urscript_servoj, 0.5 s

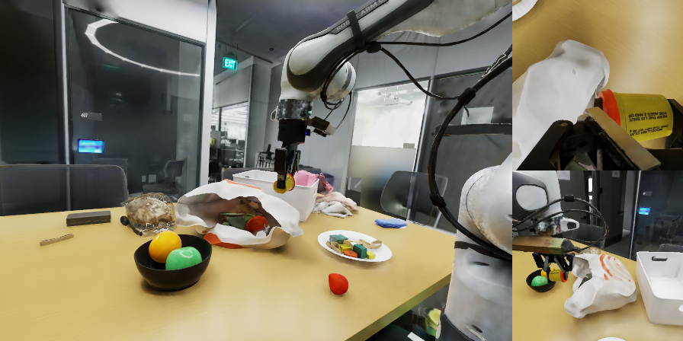R joints 2 -26 -8 -142 -3 118 -18, 409 -45 224, 1 3 -100, -23 97 3, 61. Camera 94 477 339, 62 -77 -13, -77 -63 8
servoj([0.0371, -0.4548, -0.1467, -2.4832, -0.0565, 2.0577, -0.3060])
rq_move(79)

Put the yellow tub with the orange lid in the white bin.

servoj([-0.0196, -0.2969, -0.2559, -2.2907, -0.1057, 2.0191, -0.4755])
rq_move(195)
